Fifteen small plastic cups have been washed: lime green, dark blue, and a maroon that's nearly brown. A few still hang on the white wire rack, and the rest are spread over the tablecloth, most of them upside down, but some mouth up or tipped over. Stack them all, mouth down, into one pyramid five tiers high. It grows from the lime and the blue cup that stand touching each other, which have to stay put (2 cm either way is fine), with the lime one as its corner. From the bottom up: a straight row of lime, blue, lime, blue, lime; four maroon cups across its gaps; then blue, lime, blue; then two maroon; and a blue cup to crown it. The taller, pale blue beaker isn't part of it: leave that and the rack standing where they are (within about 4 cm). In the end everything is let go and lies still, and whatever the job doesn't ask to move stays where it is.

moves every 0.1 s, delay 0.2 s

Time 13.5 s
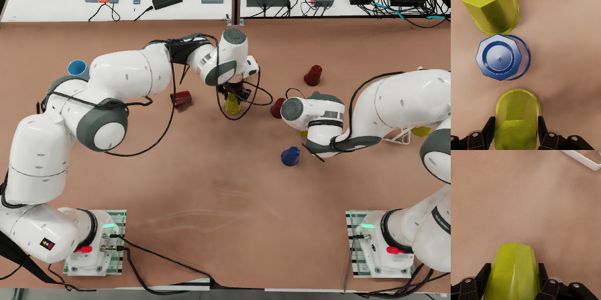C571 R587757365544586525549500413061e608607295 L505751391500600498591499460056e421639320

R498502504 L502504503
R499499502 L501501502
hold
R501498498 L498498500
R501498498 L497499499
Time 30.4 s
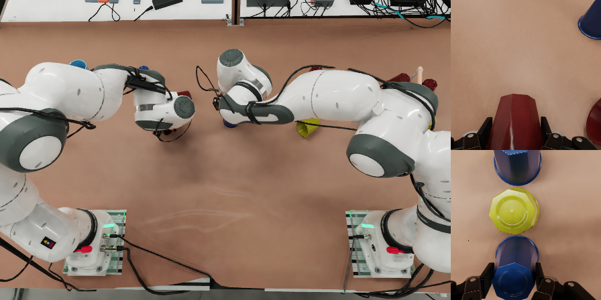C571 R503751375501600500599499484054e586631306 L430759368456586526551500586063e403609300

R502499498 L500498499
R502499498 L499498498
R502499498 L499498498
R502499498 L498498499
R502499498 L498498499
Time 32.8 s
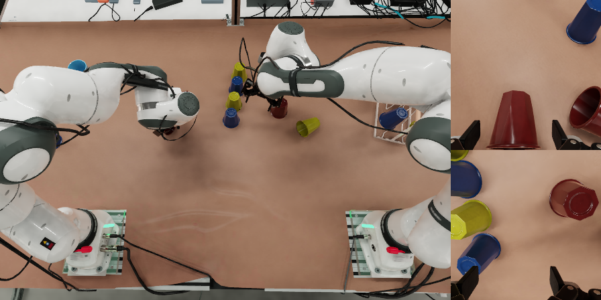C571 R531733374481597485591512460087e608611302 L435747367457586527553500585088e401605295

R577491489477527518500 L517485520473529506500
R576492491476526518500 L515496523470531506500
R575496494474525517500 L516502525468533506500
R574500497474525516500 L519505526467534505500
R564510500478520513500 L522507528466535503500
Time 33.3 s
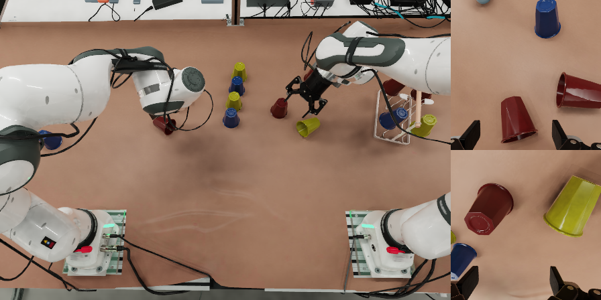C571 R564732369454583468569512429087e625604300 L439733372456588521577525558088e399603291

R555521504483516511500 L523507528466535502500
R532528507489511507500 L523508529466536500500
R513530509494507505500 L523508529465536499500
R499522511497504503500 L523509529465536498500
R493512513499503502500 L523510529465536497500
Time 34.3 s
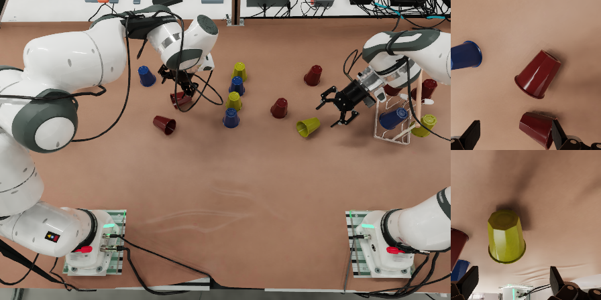C571 R590740364435565460552498414087e634609309 L447729391456590497577536447088e404618312

R497504510 L519535521470528489500
R499505506 L516538515477519490500
R501503502 L512537510483512492500
L509527506488505494500
R501498499 L507518504491502495500
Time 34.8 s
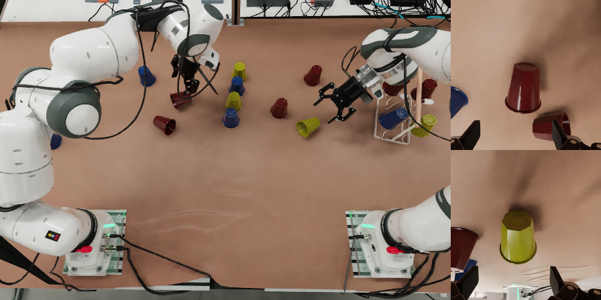C571 R588741368434565461551500414087e633610311 L451736398457589485552510415088e407632323

R500497498 L505511503493501496500
R500497498 L504508502494500496500
R500497498 L504508502494500496500
R500497499 L503509501494500497500
R500497499 L503509502495499497500
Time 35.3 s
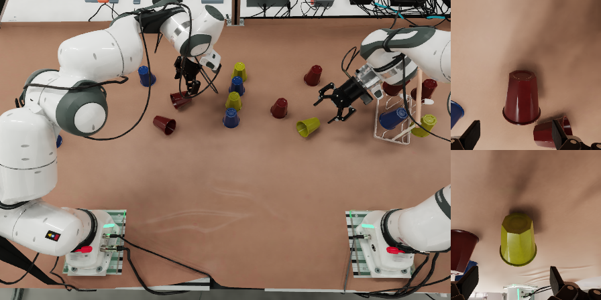C571 R588741368434565461550499414087e633611312 L452739398458589482549505413088e408637326

R500497499 L503508502497499497500
R500498499 L503505502498499497500
R500498499 L503500500
R500498499 L502497499
R500498499 L502496499
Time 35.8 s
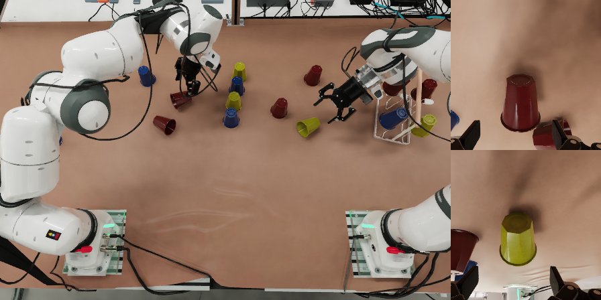C571 R588741368434565461551499414087e633610312 L452743399461589478549500413088e408640328

R500498499 L500497498
R500498499 L499498498
R501499498 L498498498
R501500498 L498498498
R501500498 L498498498
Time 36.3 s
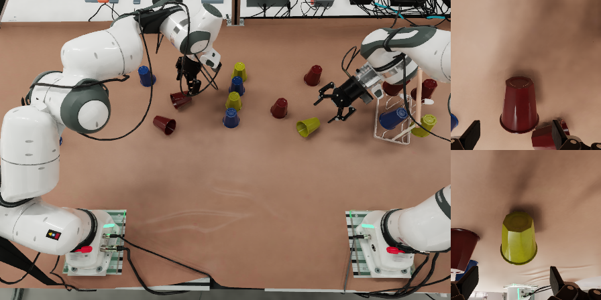C571 R588741368434565461550500414087e633610311 L453742399462590478549499413088e408641329

R501501497 L498498499
R501501497 L498498499
R501501498 L498499499
R501501498 L498499499
L498500499
L498500499
L498501500
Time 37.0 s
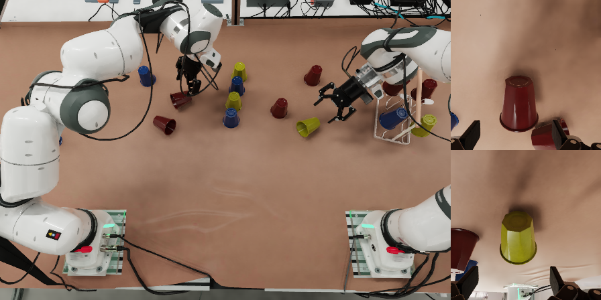C571 R588741368434565461550499414087e633610311 L453742399462590478549499413088e408640328

hold
hold
hold
hold
hold
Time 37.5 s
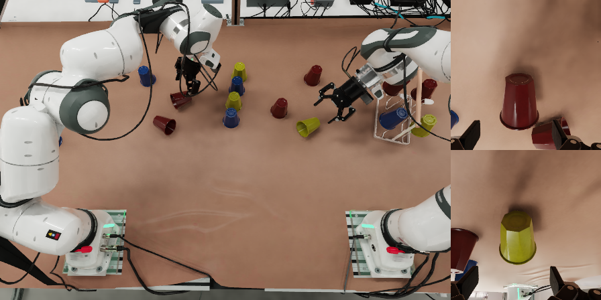C571 R588741368434565461550499414087e633610311 L452742398461589478549500413088e408640328

R499506499
R497512498
R491528495501501500500
R485543493
R481550492
R480553493
R484545497
R487536501
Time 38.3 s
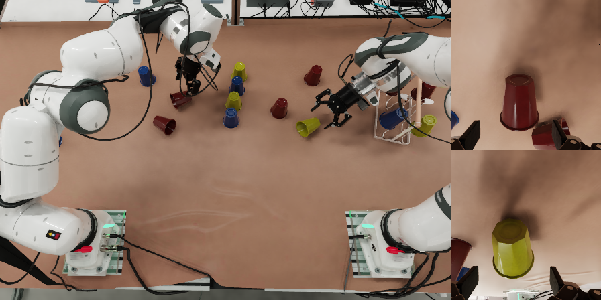C571 R586748364435566462549499413087e631612313 L453742399461589478549500413088e408640328

R491524505
R493515509
R493510511
R493509511
R493509511
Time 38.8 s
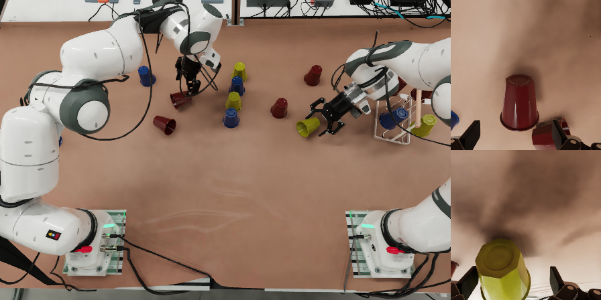C571 R583757361435566461550497413087e629615317 L453742399461589478549500413088e408640328

R493509511
R494509509
R496509506
R498507504
R499503502
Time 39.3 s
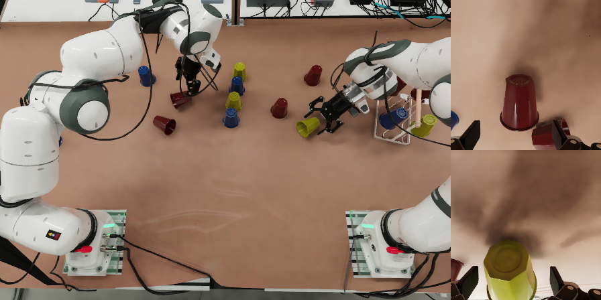C571 R582758363434565462549500413087e629616318 L453742399461589478549500413088e408640328

hold
R500497500
R501496499
R501496498
R501496498
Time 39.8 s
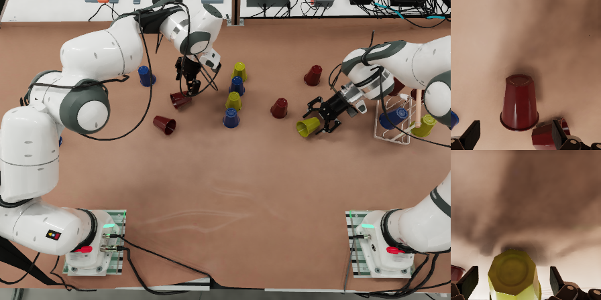C571 R582760364434565462550500413087e628619320 L453742399461589478549500413088e408640328

R501496498
R501496498
R501496498
R501496498
R501496498500501500460
R501496498500501500460
R501497497499501500460
R501498496499501500460
R501499496499501500460
R501499497499501500460
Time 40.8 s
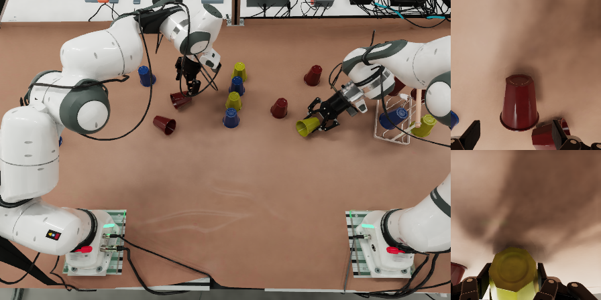C571 R582759365434565462550500413059e628618320 L453742399461589478549500413088e408640328

R500492499500500500460
R500485500
R492468500501500499490
R485453498502500498490
R464454494512498492490
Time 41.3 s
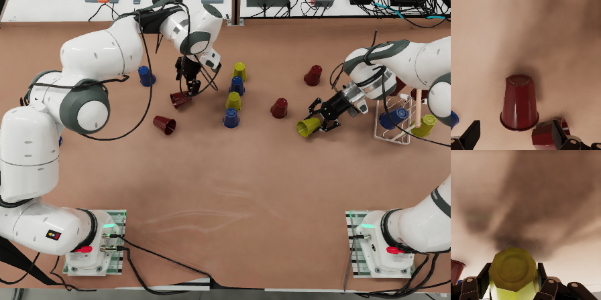C571 R582757364433565463549500413059e629616317 L453742399461589478549500413088e408640328

R446460489522495485490
R434472485532493478490
R430480481536491474490
R435484481537491473490
R443488485536490473490
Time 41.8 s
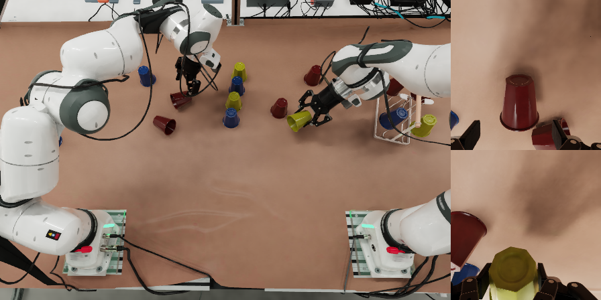C571 R566744364443579477552512415059e626605302 L453742399461589478549500413088e408640328

R455491492530491477490
R461493498525491482490
R468496502519492486490
R473497505517493487490
R473498506516494487490
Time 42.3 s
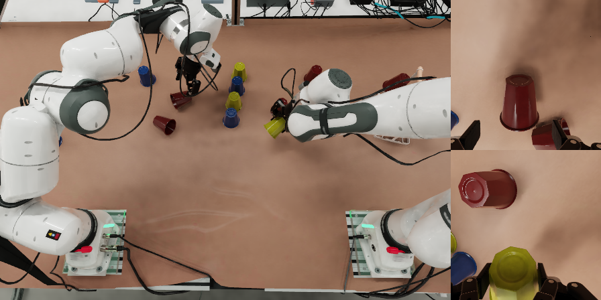C571 R546740357473596508566525429059e619600286 L453742399461589478549500413088e408640328

R469498505516494487490
R459498503518493484490
R450498505521492481490
R439499507525491474490
R428501509529489469490
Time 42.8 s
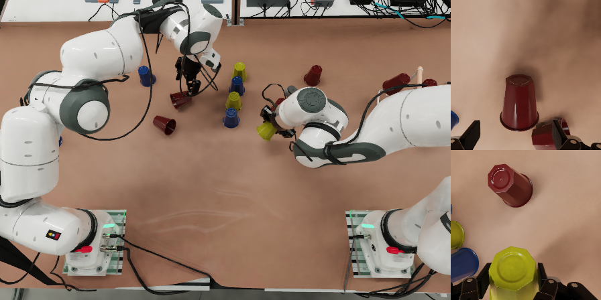C571 R539737355489596526574525438059e614601282 L453742399461589478549500413088e408640328

R420504511532489465490
R414508513534489464490
R414519514531490468490
R415529514527491472490
R432534516520493481490
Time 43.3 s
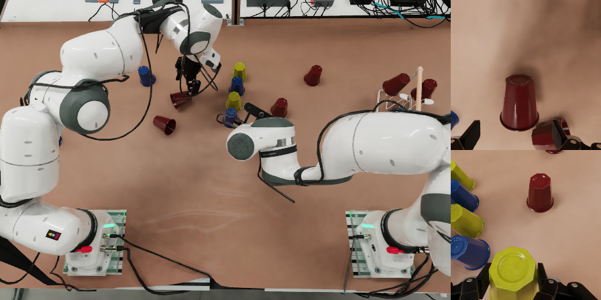C571 R521735350520583553587510452059e596608276 L453742399461589478549500413088e408640328

R449534518514494488490
R466523519510495494490
R477510517507496497490
R482500513506496498490
R483496511505496498490
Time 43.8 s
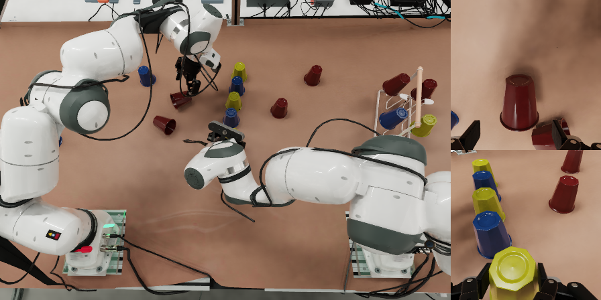C571 R505746351532568566590499456059e574627272 L453742399461589478549500413088e408640328

R484497509505496498490
R485499508505496498490
R487501506504496498490
R490504504503497498490
R494505502
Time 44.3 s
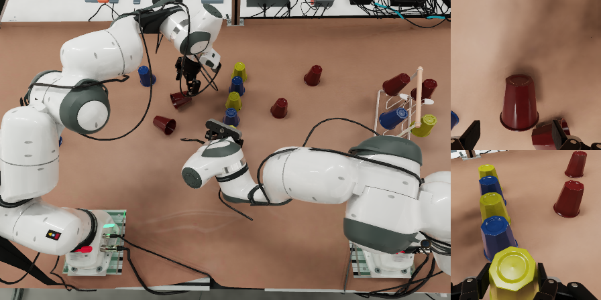C571 R503744353532566568590500457059e573629272 L453742399461589478549500413088e408640328

R497503500
hold
R500498499
R501497499
R502497499
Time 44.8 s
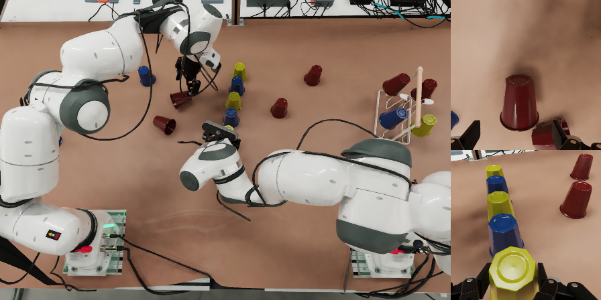C571 R501746354531564570591500459059e571632272 L453742399461589478549500413088e408640328

R502498499
R502498499
R502498499
R502498499
R502498499
R502498499
R503502503 L499506499
R503507506 L498511498
R504515510 L494527496
R504524512 L491540495
R503528512 L488544495
R501530510 L488542495
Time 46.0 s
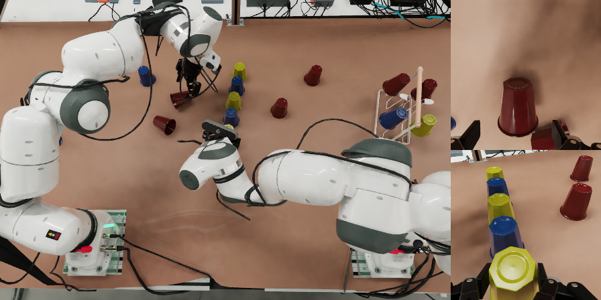C571 R501746355532564570591500459059e571632272 L453744398461590478549500413088e408640328

R499524508 L490531497
R496517506 L492520499501502502500
R495512505 L494509502502502502500
R494509505 L495502504502502502500
R494509505 L495499505502502502500
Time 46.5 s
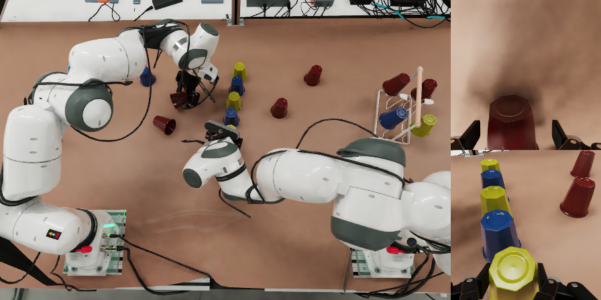C571 R503751357533564570591498459059e570635274 L450760395463590476550497413088e407644331

R494509505 L495498505502502502500
R495509505 L495498505502502502500
R496507504 L495498505502502502500
R496505503 L495498505502502502500
R497502501 L497498503
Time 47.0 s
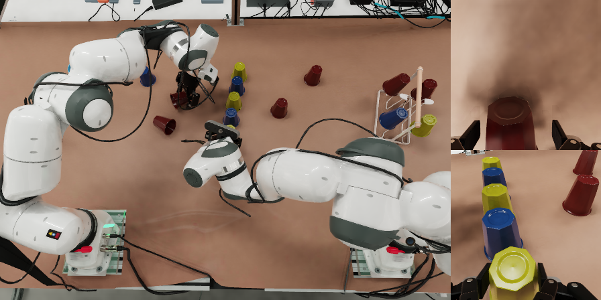C571 R502753358531564570591499460059e569635274 L450760395462590476549498413088e407644331

L498498501
hold
hold
R502499499
R502499499
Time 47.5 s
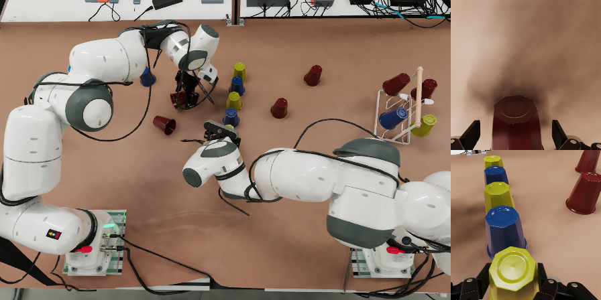C571 R501754359531564570591500460059e568637274 L449760397461589478548500412088e407644331

R502499499
R502499499
R502499499
R502499499
R502499499
R502499499
R502499499
R502499499
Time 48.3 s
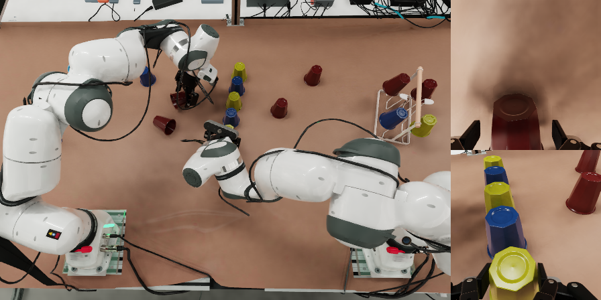C571 R501754359531564570591500460059e568637274 L449759396460589478548500412088e407644331

R502499499500500500528
R502499499500500500528
R502499499500500500528
R502499499500500500521
R500494494500500500508 L501501501500500500460
R498488490 L500500501500500500460
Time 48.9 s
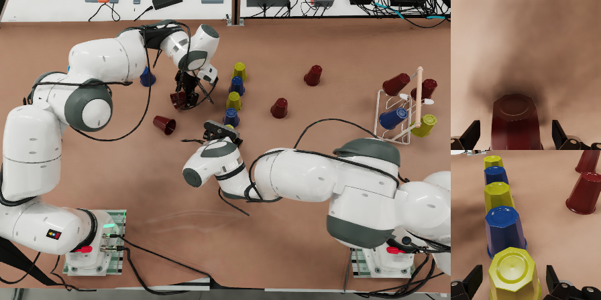C571 R501754359531564570591500460083e568637274 L449759396460589478548500412088e407643330

R492472477 L500500501500500500460
R486456465 L500500501500500500460
R501446473499501501500 L500501500500500500460
R518443486498501501500 L500501500500500500460
R546457514494504504500 L500494500500500500460
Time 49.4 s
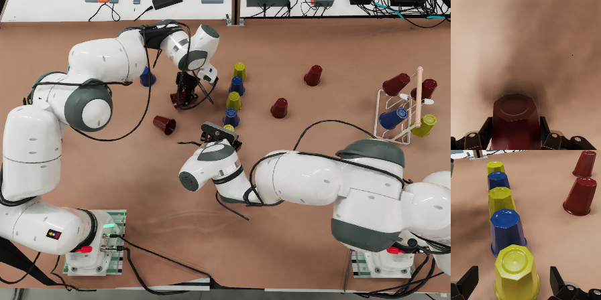C571 R499747354531563571591501459087e570633273 L449759396460589479548500412061e407643330

R569471537491506506500 L500486500
R581484552488508508500 L506467503502499500490
R584491557486508510500 L511450504504498500490
R582493555485509511500 L524444509515493499490
R578493552485509512500 L536445513526488499490
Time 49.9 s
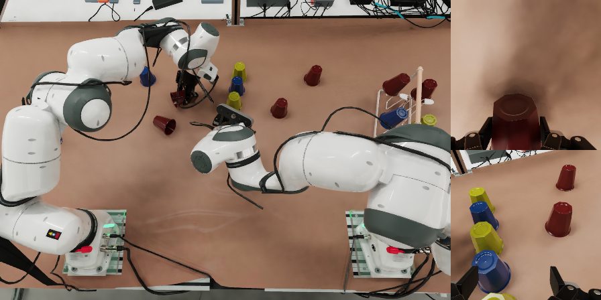C571 R515733363533568565587504451087e582619276 L450756397461590480548501412061e407641329

R574493549485510512500 L542455514535484497490
R571493547485512512500 L541465513540482495490
R569493548485512511500 L537472512541481493490
R567493550486512511500 L531475513541481491490
R566495552486513511500 L529476515540481488490
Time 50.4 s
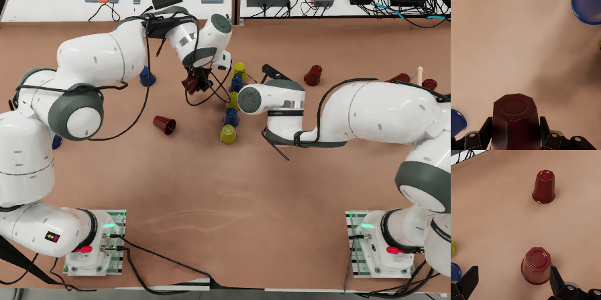C571 R547731387533581549578506438087e598610287 L467739405467594510563529428061e410630321

R566497554487513511500 L529476516539482487490
R564500558488513510500 L529476516537483485490
R561503563489512509500 L529476517536484484490
R551514560492509507500 L530477517534486482490
R543526556494507505500 L530478518533487481490
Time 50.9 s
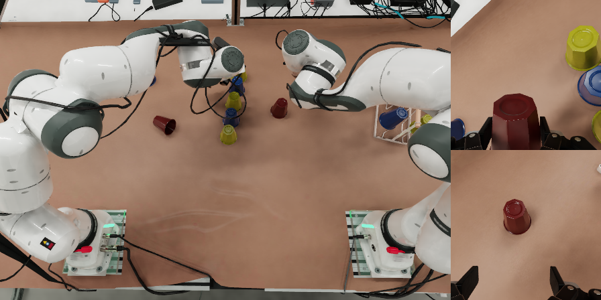C571 R577730406531591528565502424087e607609297 L481731411475583551583545466061e414623311

R522533541496504503500 L531480518533488480490
R505535530497502502500 L532481520532489479490
R492525521 L536485521532491478490
R487515516 L539489523532492477490
R487506514500499503500 L544498527530494478490
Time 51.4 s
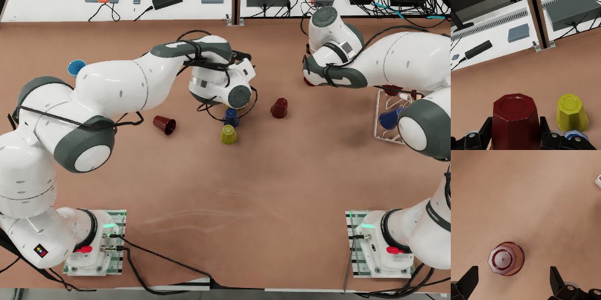C571 R595737419530593519558498418087e609614308 L494723416484559579596529498061e422623305

R489501513501499503500 L547505531528494480490
R491500512501499503500 L538513528521495487490
R493502511 L528518524514496493490
R496503508 L516512519509498497490
R499504506 L509503517506498499490
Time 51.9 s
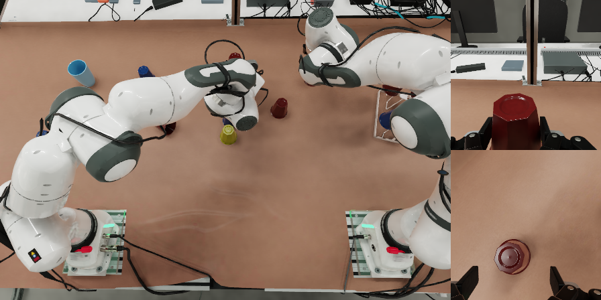C571 R592738421529594520558499419087e607617310 L508725420491535593600503509061e432632304

R501503503 L504495515505498499490
R502501501 L503491512504498500490
L502492510504498500490
R501498498 L501495509504499500490
R500497498 L501497507503499500490
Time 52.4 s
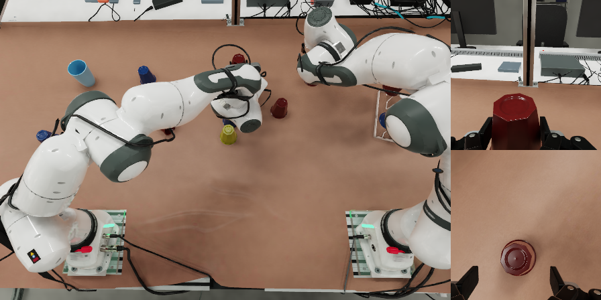C571 R591740423528594520559500419087e606619311 L510728423491532594600500509061e435639305

R499498498 L501500505
R499498498 L502501502
R500498497 L502501501
R500498497
R500498497
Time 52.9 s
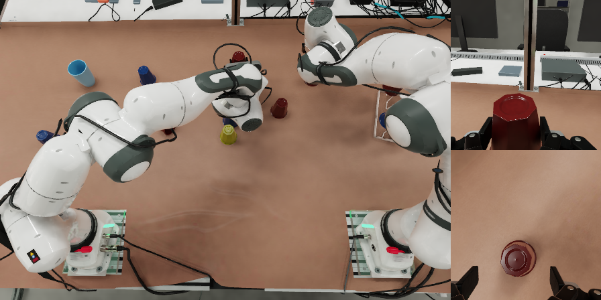C571 R591740423528594520559500419087e606619311 L511727425490530595599500511061e436640306

R500498497
R500498497 L498499500
R500498497
R500498497
R501498498
R501499497
R502500497
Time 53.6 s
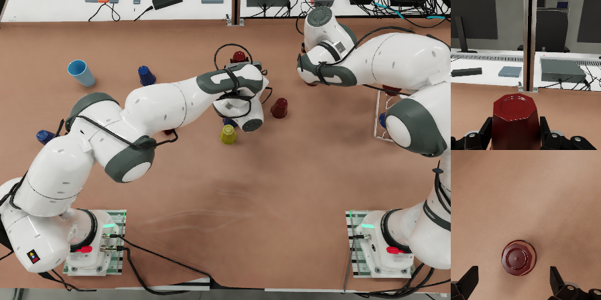C571 R591739423528594520559500419087e606619311 L511727425490529595599500511061e436641306

R501501497
R501501497
R501501497
R501500498
hold
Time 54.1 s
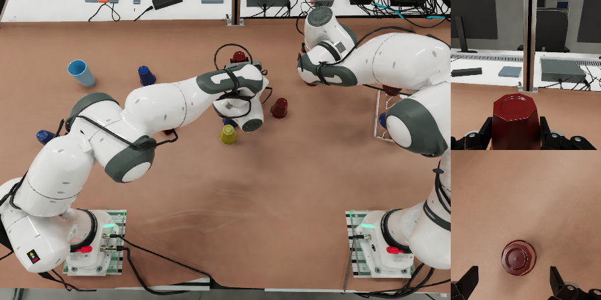C571 R591739423528594520559500419087e606618311 L511727425490529595599500511061e436641306

hold
hold
hold
hold
hold
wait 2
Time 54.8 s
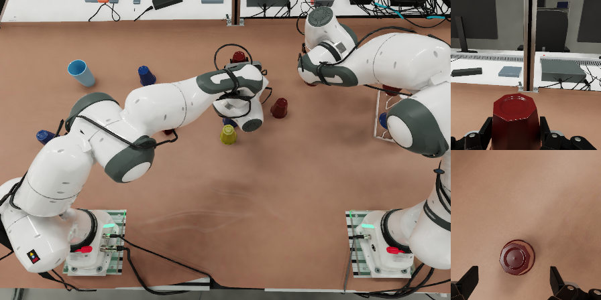C571 R591739422528594520559500419087e606618310 L511727425490529595599500511061e436640306

hold
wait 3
R501505501 L502505500
R502510502 L502510500
R504522504 L502518500
R506534507 L502525500
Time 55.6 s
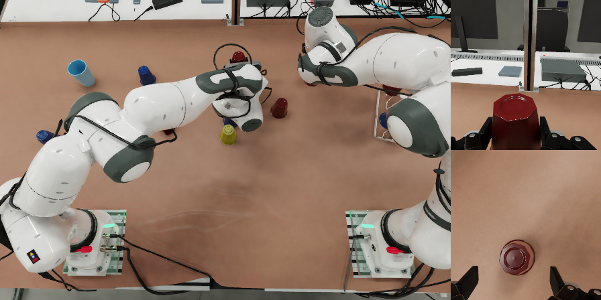C571 R591739422528594520559500419087e606618311 L510727425490529595599500510061e436640306

R506540510 L503526501
R506543513 L504524502
R505537514 L505516503
R502529513 L506509504
R499519513 L507504505
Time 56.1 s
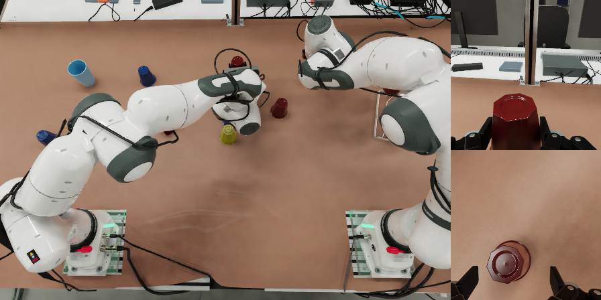C571 R594748421529594519559498419087e605621313 L509733424490530595599500510061e437642306

R497511512 L508503505
R496508512 L508503505
R495507512 L507504504
R495507512 L505504503
R496507512 L503504502
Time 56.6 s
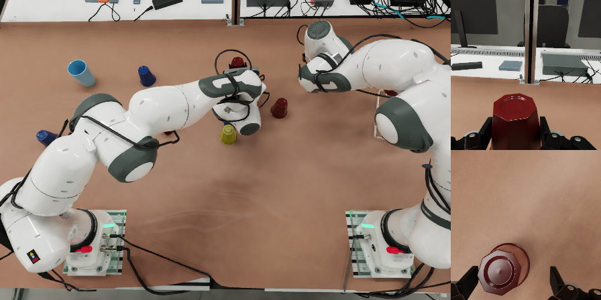C571 R595752422529594519559498419087e604623315 L510734424490530595599500510061e437643306

R496507511 L501501501
R497507509
R498506506
R499503503 L498500499
L498500499
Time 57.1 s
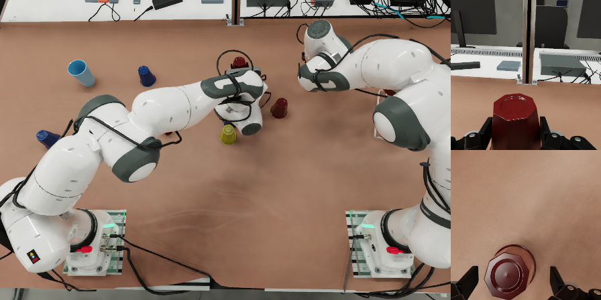C571 R595753424528594520558500419087e604625316 L511735425491529595599499510061e438645307

R499498499 L498500499
R500497498 L498500499
R500498498 L498500499
R501498497 L498500499
R501498497
R501498497
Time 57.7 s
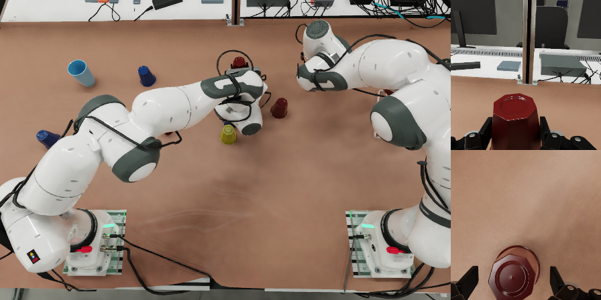C571 R594754425528594520559500419087e604626317 L511735425491529595599499510061e438645307

R501498497
R501498497
R501498497
R501498497 L499499499500500501527
R501498497 L499499499500500501527
R501498497 L499499499499500500527
R501498497 L499499499499500500521
R501499497499500500460 L500497493499500500509
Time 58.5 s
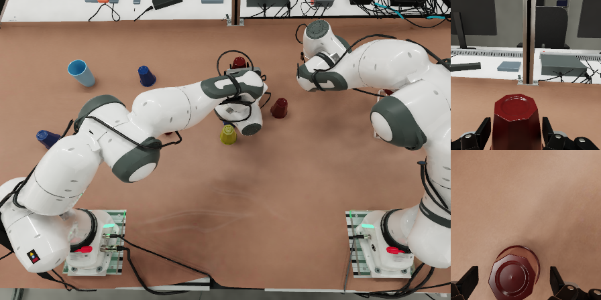C571 R594754425528594520559500419087e604626317 L511735425490529595599500510073e438645307

R501499497499500500460 L500494487
R501500497499500500460 L502484470
R501500498499500500460 L502474455
R500500498499500500460 L495465437499499499500
R500500499500500500460 L485461426497499497500
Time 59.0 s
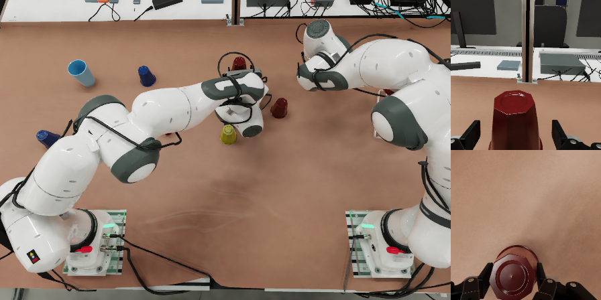C571 R594754425528594520559500419057e604626317 L512734422491529595600501510088e437643305

R499494500500500500460 L460470432488498488500
R499488500 L439480443480498480500
R497471498 L425490457471497473500
R495456496 L420496466465496469500
R477449481499495501490 L422498470463494468500
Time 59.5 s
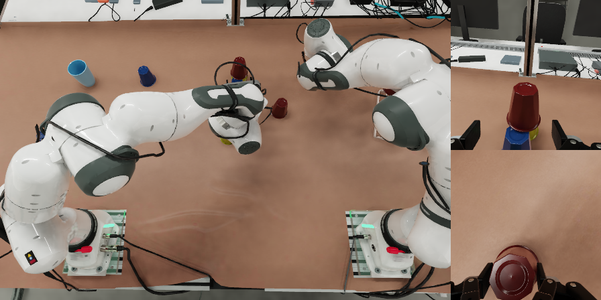C571 R594752425528594519559499419057e604624316 L508725400494539592599493509088e430625296

R461449466499490501490 L429498469462492468500
R447458452499482501490 L439498469465491471500
R441467444499476501490 L448498471468492474500
R440474444499472500490 L460497476474493479500
R441477449500470499490 L469497480479494483500
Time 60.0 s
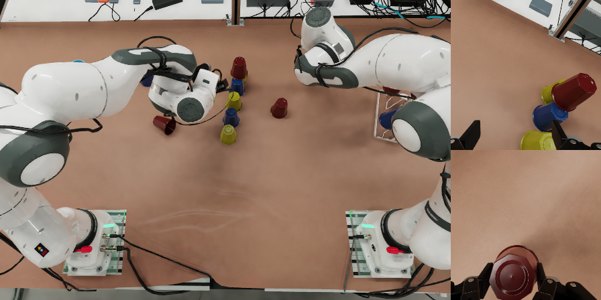C571 R582736416522595520567500426057e607615307 L482727392510576565590466527088e406607295

R438477460502470499490 L477496484484495486500
R434476470503469500490 L482494486487496488500
R429476482504469500490 L484492488489496489500
R426476491505470500490 L483490491490496490500
R423477504506470499490 L481489494490496491500
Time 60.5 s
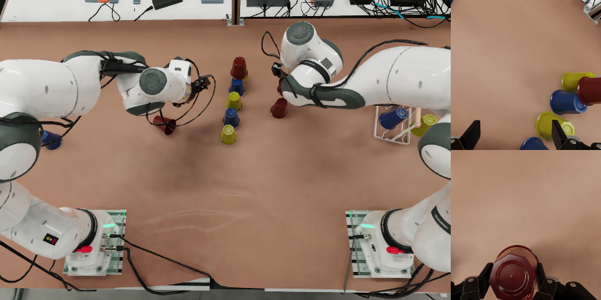C571 R556727396512597523589499455057e609607296 L471729386521588542581460543088e395603294

R419477515506470499490 L478490496490495491500
R415483523507471498490 L474491496488495491500
R411493529507473497490 L471492495486494491500
R420513529506479497490 L463493493480492489500
R429530529505485497490 L456494491475490488500
